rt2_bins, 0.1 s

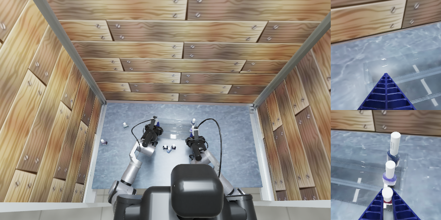R 456 -114 95, 80 8 -59, 10 -100 0, 16. L 546 126 86, 81 -27 -51, -32 -95 0, 0. Camera 34 55 1302, 45 1 -89, -1 -100 -2

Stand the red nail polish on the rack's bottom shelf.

0 128 128 126 128 128 128 255 128 128 128 128 128 128 255
